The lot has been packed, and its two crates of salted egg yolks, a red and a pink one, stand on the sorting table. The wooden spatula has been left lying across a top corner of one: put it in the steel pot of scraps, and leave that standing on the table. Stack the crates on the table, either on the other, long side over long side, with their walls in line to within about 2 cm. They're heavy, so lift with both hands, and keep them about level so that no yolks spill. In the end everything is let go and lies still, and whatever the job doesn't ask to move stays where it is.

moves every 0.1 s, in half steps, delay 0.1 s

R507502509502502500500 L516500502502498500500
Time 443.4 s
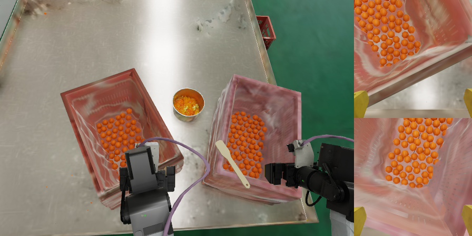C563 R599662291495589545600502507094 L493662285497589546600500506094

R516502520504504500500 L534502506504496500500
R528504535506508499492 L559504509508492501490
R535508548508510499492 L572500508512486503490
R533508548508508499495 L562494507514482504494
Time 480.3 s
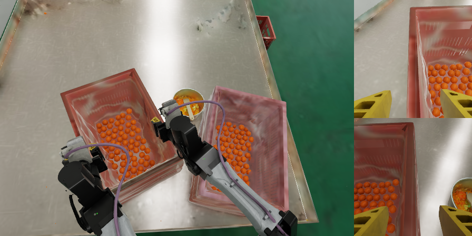C563 R501667336458546579588500547049 L439667303457545579588500548048

R500516500 L500516496
R500532500 L501532492
R500536498 L501528492
R502546496 L499516494
R502538496 L496500500507500507500
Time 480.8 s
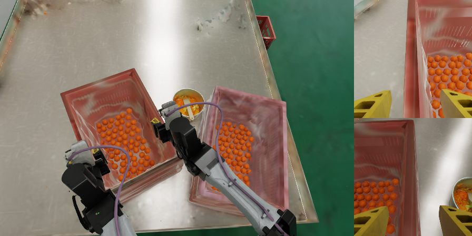C563 R501671336458545579588500547049 L440675302459549577588498548048

R500536498 L496500500507500507500
R502532496 L496498500507500507500
R500526496 L494494499507500507500
R502526496 L494494501507500507500
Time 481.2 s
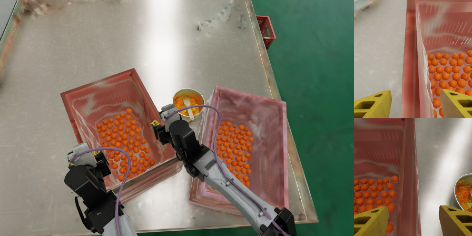C563 R501675336458545579588500547049 L440678302459548577588499548048

R502528496 L496502498506500505500
R502530496 L498510496
R502528496 L501514494
R502524496 L501516494
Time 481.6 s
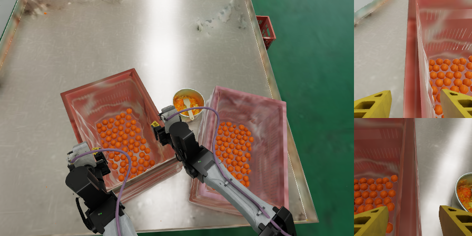C563 R501676336458544579588500547049 L439677303457543579588500548048

R505526494 L501518492
R505526494496500496500 L503520492494500495500
R505526492494500495500 L503520492494500495500
R505528492494500495500 L503520492494500495500
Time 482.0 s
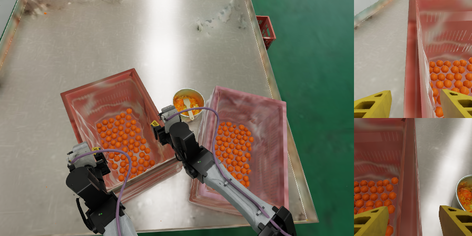C563 R501676337457542580588501547049 L439676303457542580588500548048

R505528492494500495500 L503520492494500495500
R505528492494500495500 L503520492494500495500
R505528492495500493500 L503520492494500495500
R505528492495500493500 L503520492494500495500
R507528493495500493500 L503520492494500495500
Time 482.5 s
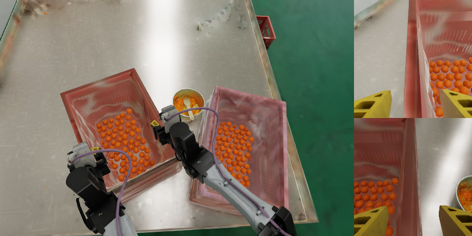C563 R501676337457542580588501547049 L439676303457542580588500548048

R507528493493500493500 L503520492494500495500
R507528493493500493500 L503520492494500495500
R507528491493500493500 L503520492494500495500
R503514494496500498491 L502510496496500498491
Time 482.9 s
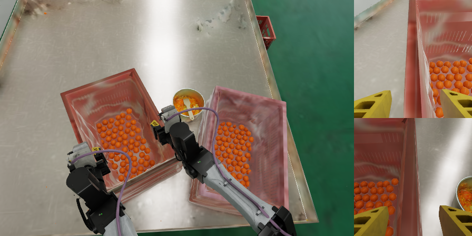C563 R501676337457541580588501547049 L439676303456542580588501548048

R498500498500500500491 L502500500500500500491
R498500498500500500482 L502500500500498500482
R500502498500500500482 L500500500498498500482
R500484502504500504482 L498484502504498504482
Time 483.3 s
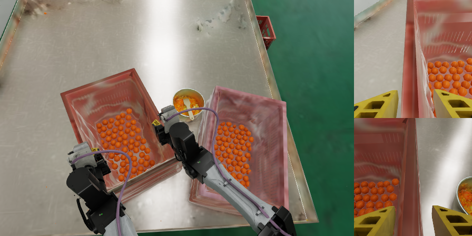C563 R500676337456541580588501548027 L440676304458541581588499547026

R498468504509500507483 L494468503507498509483
R497452506513500511485 L495450508513500513486
R499436508517502514489 L498434514518504516489
R501438508517502514489 L498434514516504516494
